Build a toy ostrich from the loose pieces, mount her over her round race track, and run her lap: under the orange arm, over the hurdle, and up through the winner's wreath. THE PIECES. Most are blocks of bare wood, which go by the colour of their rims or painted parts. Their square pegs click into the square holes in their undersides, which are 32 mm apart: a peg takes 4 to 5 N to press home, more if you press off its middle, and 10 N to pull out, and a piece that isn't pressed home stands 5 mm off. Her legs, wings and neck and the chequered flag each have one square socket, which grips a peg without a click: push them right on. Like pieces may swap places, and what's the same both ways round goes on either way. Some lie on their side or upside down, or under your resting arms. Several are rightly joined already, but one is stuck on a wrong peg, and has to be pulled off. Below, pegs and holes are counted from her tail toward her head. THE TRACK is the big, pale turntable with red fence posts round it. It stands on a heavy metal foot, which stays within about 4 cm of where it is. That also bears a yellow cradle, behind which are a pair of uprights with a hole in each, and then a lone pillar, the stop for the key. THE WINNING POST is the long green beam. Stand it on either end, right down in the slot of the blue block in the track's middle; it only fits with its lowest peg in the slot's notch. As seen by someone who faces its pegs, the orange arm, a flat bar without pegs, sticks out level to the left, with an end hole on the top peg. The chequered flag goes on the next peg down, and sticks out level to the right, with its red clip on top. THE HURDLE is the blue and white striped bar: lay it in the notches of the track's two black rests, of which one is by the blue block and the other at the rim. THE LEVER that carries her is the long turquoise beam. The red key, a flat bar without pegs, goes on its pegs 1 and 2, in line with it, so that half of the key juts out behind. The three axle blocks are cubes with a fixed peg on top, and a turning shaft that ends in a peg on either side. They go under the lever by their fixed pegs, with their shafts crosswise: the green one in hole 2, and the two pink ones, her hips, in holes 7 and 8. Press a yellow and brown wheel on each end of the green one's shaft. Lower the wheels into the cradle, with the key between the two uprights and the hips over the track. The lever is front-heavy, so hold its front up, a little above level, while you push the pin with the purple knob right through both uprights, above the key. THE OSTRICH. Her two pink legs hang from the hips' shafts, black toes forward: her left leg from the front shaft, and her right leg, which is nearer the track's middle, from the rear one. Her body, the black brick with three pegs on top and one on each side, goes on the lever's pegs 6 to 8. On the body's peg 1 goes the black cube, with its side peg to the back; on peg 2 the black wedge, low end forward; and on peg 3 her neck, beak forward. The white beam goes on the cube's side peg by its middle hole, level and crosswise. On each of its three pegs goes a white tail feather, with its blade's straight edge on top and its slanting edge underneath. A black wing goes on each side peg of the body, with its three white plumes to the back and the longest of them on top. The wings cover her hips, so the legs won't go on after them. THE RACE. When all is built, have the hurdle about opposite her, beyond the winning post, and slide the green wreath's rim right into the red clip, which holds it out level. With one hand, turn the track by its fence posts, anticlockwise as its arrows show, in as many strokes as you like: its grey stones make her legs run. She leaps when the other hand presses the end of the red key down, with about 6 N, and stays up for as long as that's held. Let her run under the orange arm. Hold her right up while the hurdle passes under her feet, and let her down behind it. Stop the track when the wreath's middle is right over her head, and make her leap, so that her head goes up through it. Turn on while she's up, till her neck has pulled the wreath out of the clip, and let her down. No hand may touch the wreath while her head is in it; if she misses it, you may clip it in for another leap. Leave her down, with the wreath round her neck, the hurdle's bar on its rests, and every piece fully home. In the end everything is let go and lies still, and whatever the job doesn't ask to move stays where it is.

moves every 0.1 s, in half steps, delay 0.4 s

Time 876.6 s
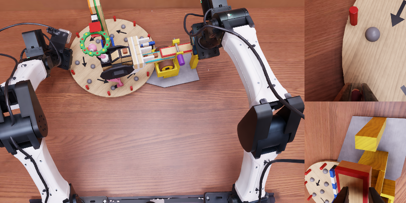C571 R538679363481594529523533408017 L429712378521575563595500468010

R514588480481500494500 L494500500
R512594476479498495500 L494500500
R507596474478498498500 L494500500
R507600472478496498500 L494500500
R501590470476496498500 L494500500
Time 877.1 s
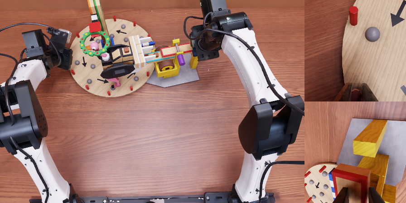C571 R539682363482593531522534409017 L429712378521575563595500468010

R499580468476494498500 L494500500
R502554478484496497500 L494500500
R506530487491498499500 L494500500
R508530486491498499500 L494500500
R506532487491498499500 L494500500
